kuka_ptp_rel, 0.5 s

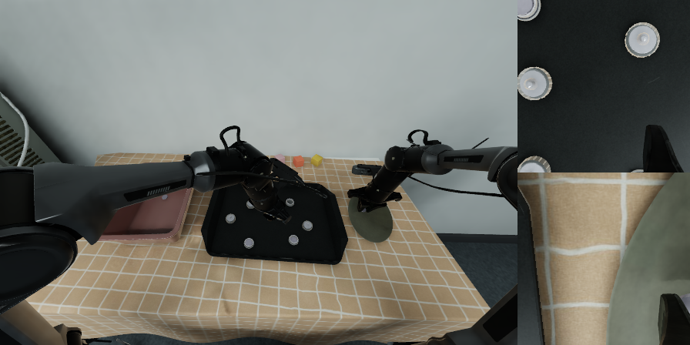R joints -6 108 -65 1 45 0, 361 -332 37, 11 0 -99, -9 -100 -1, 18. L joints -46 107 -81 3 50 -2, 297 -23 117, 25 -22 -94, -74 -67 -4, 33. Camera -2 13 534, 73 -1 -68, -1 -100 0

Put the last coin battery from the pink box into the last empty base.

R: PTP_REL {A1 5.23, A2 -6.50, A3 5.59, A4 0.13, A5 -1.39, A6 0.00}
R: GRIP(12.4)
L: PTP_REL {A1 9.56, A2 -3.54, A3 3.49, A4 -1.28, A5 2.30, A6 9.35}
L: GRIP(35.4)
